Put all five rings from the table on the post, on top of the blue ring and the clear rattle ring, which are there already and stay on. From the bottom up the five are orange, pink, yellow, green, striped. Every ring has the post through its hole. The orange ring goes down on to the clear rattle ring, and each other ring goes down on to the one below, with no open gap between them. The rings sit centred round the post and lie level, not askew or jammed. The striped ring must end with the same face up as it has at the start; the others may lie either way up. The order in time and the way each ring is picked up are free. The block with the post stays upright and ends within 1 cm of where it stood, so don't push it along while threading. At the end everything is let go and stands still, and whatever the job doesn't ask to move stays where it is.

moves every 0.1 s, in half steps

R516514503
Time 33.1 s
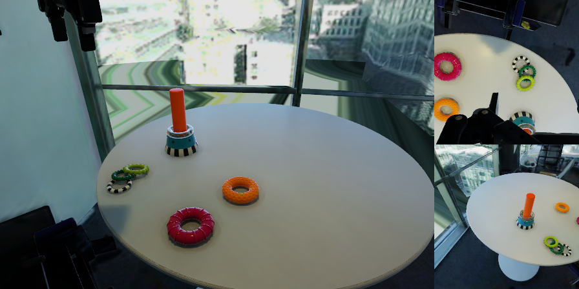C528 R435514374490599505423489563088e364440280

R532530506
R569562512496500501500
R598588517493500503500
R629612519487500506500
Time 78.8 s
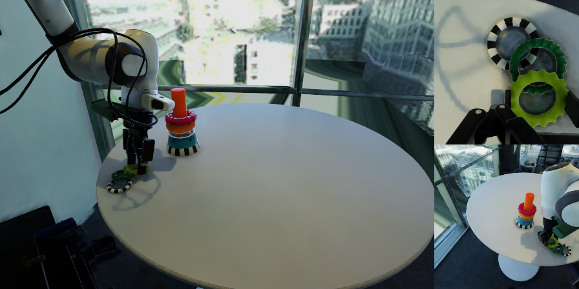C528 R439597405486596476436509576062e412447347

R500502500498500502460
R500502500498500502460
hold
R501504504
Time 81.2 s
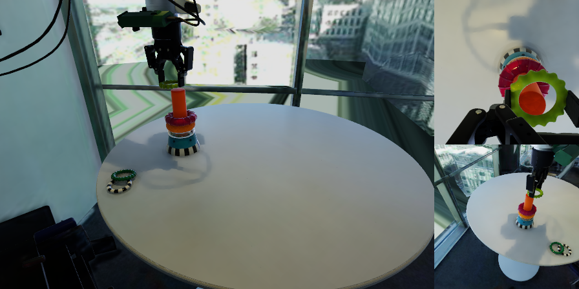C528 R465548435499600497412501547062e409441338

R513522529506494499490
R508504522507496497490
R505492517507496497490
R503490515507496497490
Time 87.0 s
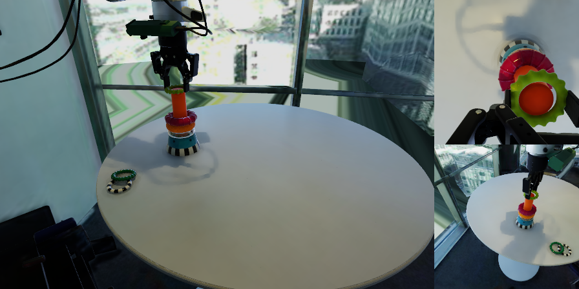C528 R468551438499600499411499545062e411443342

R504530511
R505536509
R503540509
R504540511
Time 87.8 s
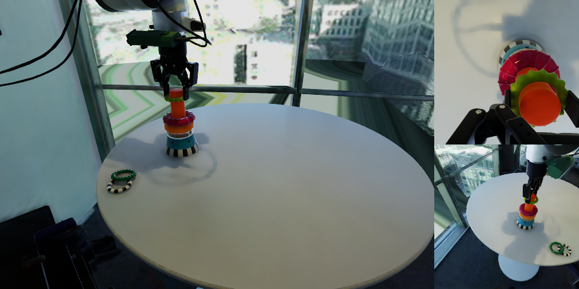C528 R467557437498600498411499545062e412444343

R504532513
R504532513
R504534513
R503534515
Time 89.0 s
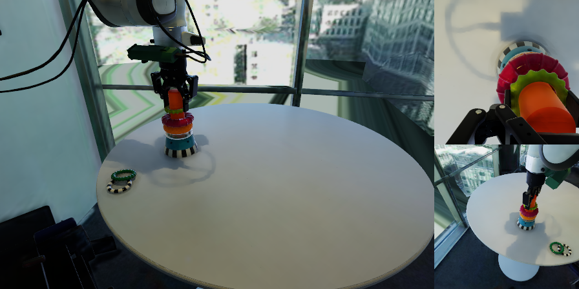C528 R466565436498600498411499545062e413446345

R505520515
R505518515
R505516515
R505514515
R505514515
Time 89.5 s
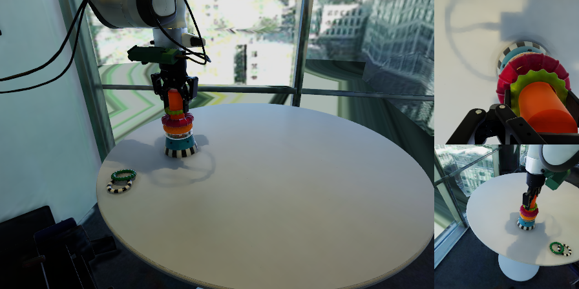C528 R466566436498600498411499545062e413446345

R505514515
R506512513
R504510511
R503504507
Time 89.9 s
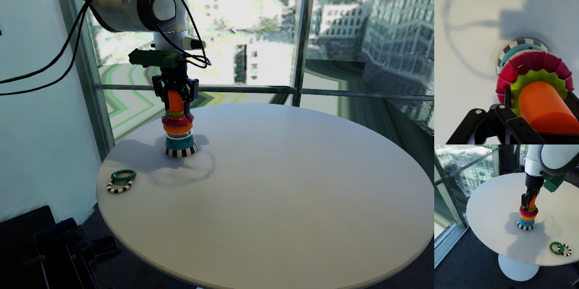C528 R467568437499600500410499544062e414447346

R503500507
R501500504
hold
hold
R502500502498502498526
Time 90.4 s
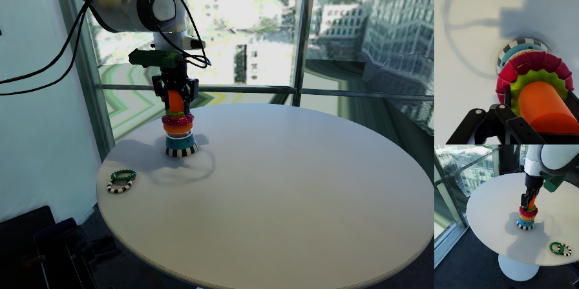C528 R467568438499600500410499544062e414447346

R502500502498502498526
R502500502498502500526
R502500502498500500518
R502500500500500500508
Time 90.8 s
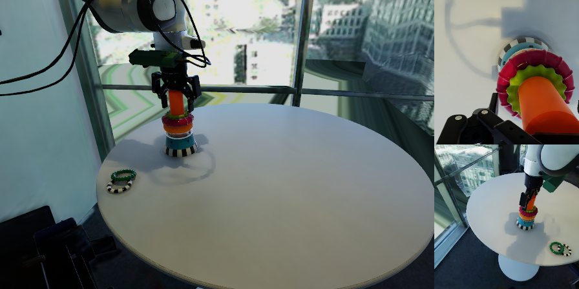C528 R467568438500600500411500545088e414447346

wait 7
R489492480
R480484462
R455478421496492501500
R431474384493484503500
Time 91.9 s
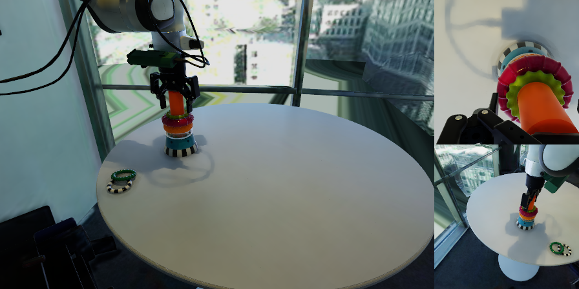C528 R465568435499600499410500544088e413446345

R408502364489468506500
R393528357486456508500
R383568370484448507500
R382596386485444505500
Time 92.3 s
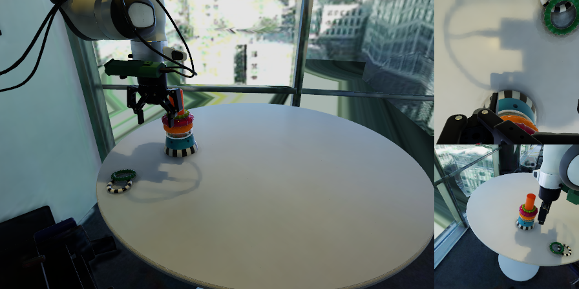C528 R452574418496599490404499526088e408441338

R386600397487446504500
R391592402487452502500
R417580416494464501500
R439570430498474502500
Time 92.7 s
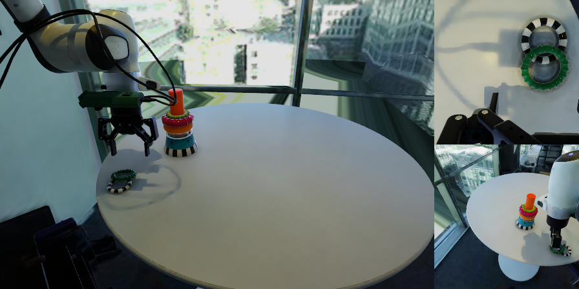C528 R436589405498598481400499506088e406441339

R466556451500484500500
R484544467502490500500
R493528483502494500500
R498518489
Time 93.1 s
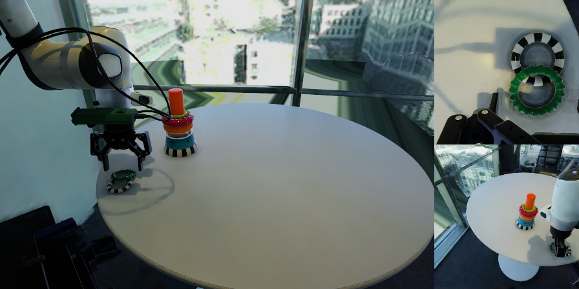C528 R433596400498598480400498501088e407442342

R499510492
R501508494
R503506494
R503504492
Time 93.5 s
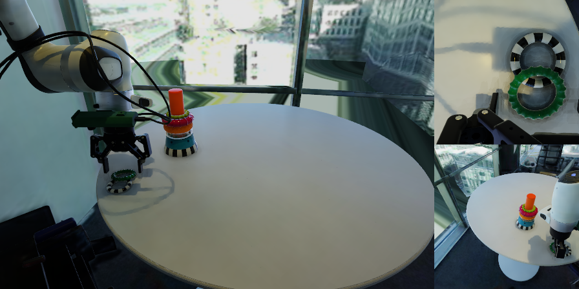C528 R433597400498598480400498501088e407443342

R503502492
R503502492
R503500494
R503500494
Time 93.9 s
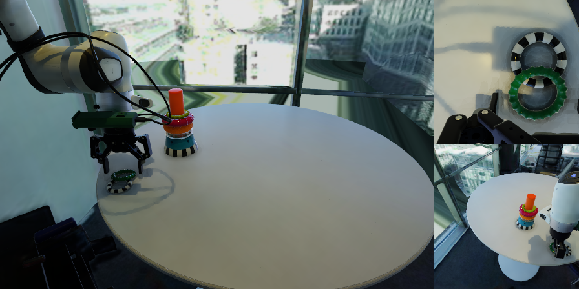C528 R433598400498598481400498501088e408443343

R501500492
R501498492
R501498494
R501496496
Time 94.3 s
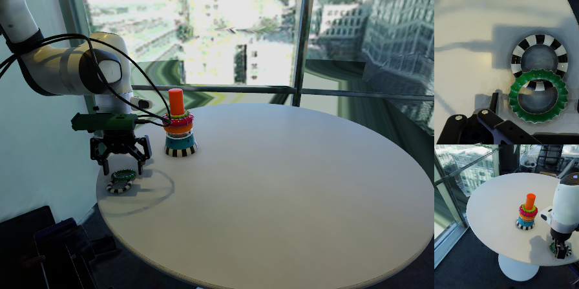C528 R433598399498598481400498500088e408443343

R502494498
R502494498
R502494498
R500494498
R498496498
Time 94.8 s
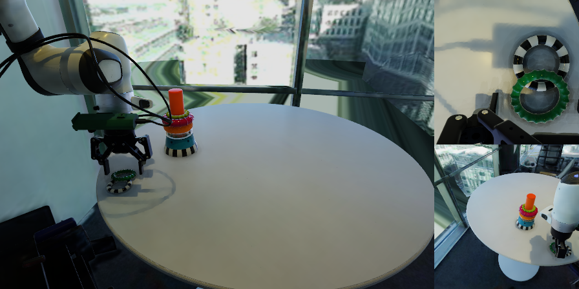C528 R433598399498598482400498500088e408443342

R498496500
hold
hold
hold
hold
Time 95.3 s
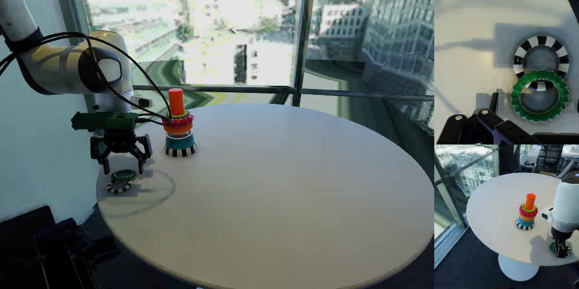C528 R433597399499598482400499500088e407442342

R496502499500500500460
R498502500500500500460
R498502500500500500460
R500500500500500500460
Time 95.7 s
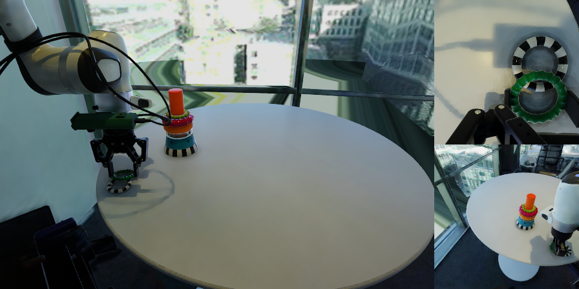C528 R433597399499598482400498500062e407442342

R500500502500500500460
R500500500500500500460
R500500500500500500460
R500500500500500500460
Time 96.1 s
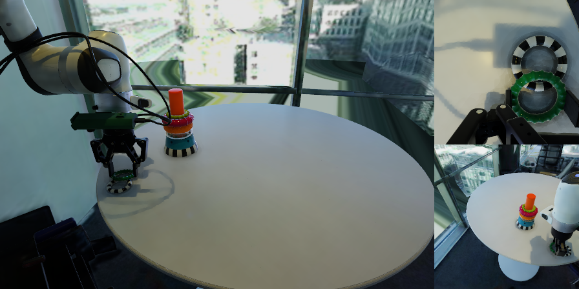C528 R433597399499598482400498500061e407442341

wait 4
R502480500
R502460502
R507416507502500500490
R512380512
R522346526506502501490
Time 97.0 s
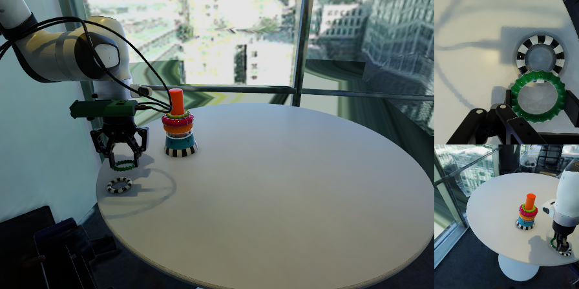C528 R435588401500598483400500499061e404439336

R529328542510502502490
R539328558511502504490
R547336569513502504490
R556354585513500506490
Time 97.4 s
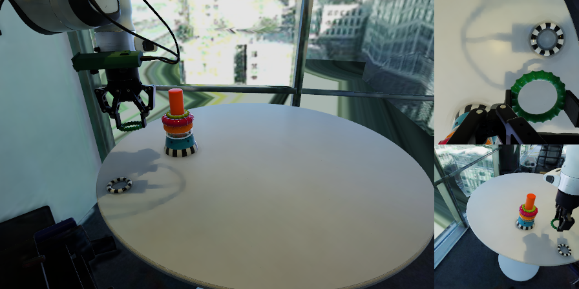C528 R443562408503599489400503499061e398434324

R564370597513500506490
R576390609513500508490
R584406620511500508490
R588444625508500510490
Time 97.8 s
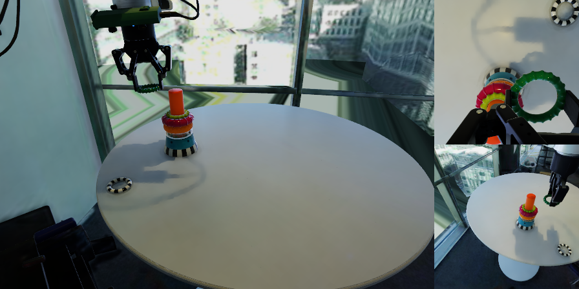C528 R455543421505600497400505499061e399434324

R587476627506500511490
R570524610502500513490
R553556593500500512490
R531566568500500512490
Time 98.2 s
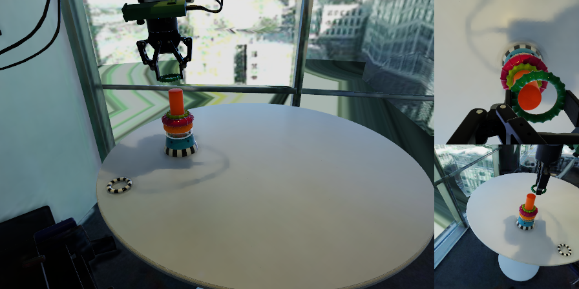C528 R466543433504600499400504500061e406438334

R514560549500500510490
R506538538503500509490
R502520533503500507490
R501508531503500505490
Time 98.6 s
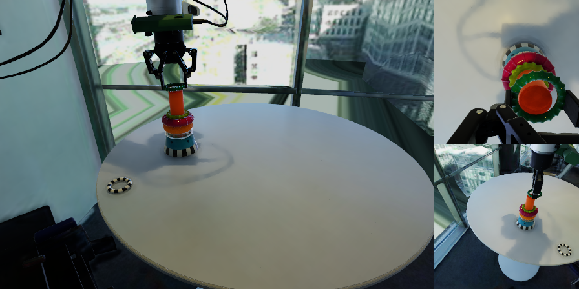C528 R467549435502600498400502500061e410441338

R499506528505500505490
R497508526503500505490
R498508524503500505490
R498508522
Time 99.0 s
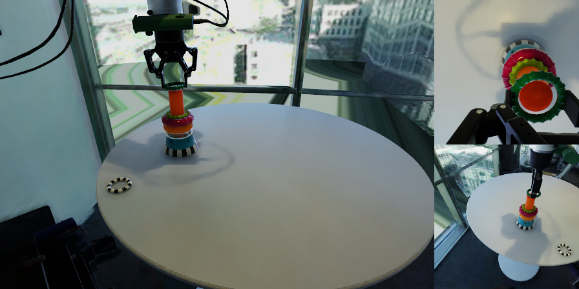C528 R467548436501600499400501500061e410442339

R499508518
R498506512
R499502506
R498500502
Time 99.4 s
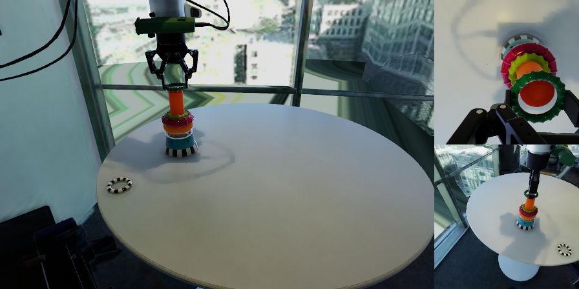C528 R467550438500600499400500500061e411443341

hold
R498498498
R499498496
R499498496
R498498498
R498498498
R498498498
R498498498
R498498498
R498498498
R498498498
R498498498
R498498498
R499498496
R499500496
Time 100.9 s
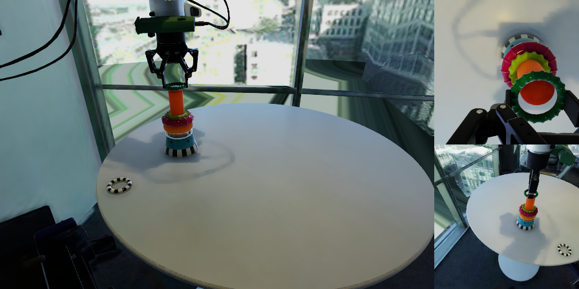C528 R467549439500600500400500500061e411443341

R499500496
R499502496
R499502496
R497504495
R497504495
R497508495
R498512498
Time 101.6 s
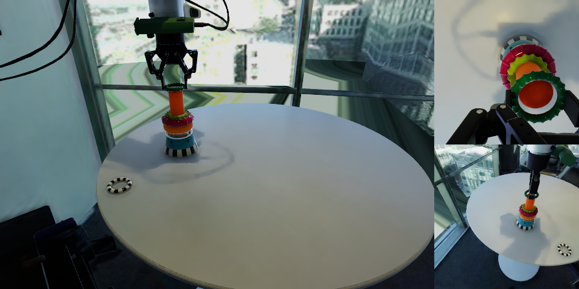C528 R467550438500600499400500500061e411442340

R500518500
R500520500
R502522502
R501518504
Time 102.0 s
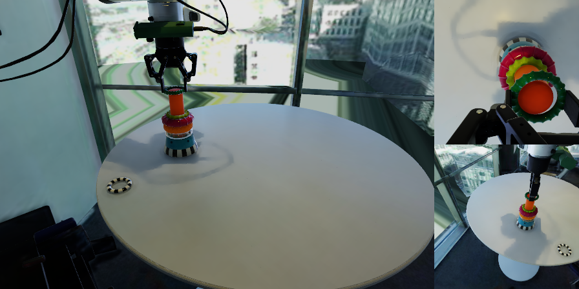C528 R466552437500600499400500500061e411442340

R503520507
R505522507
R505528507
R506530509
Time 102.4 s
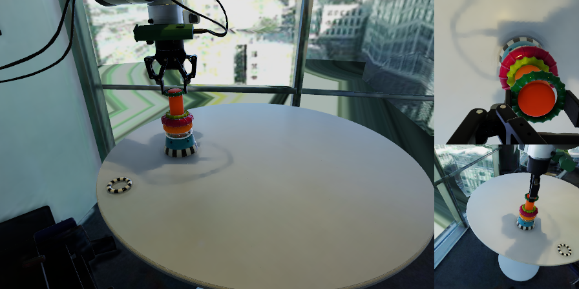C528 R466553437500600500400500500060e411443341

R506528509
R508528510
R508528510
R508530510
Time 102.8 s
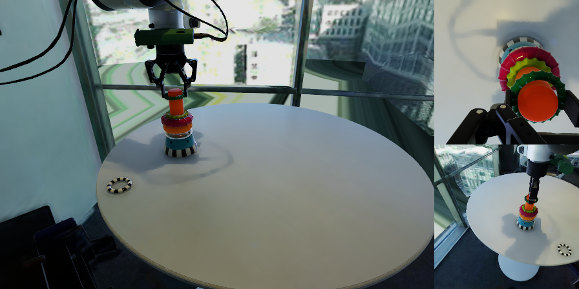C528 R466556437500600499400500500060e411443341

R510532510
R510526510
R510526510
R510526510
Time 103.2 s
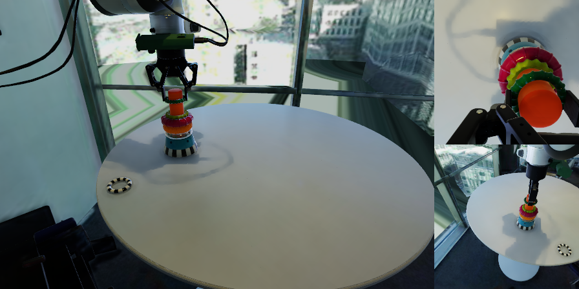C528 R466558437500600499400500500060e412444342

R510528510
R511530508
R511528508
R511528508
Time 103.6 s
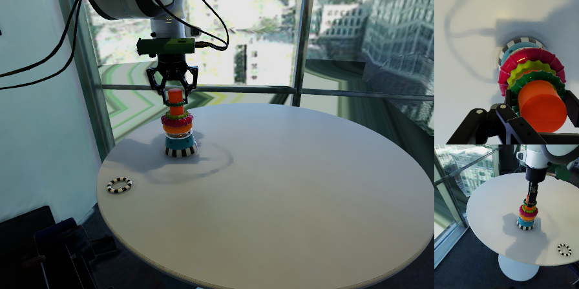C528 R466561437500600500400500500060e413445343

R511528508
R509530508
R509530508
R509526508
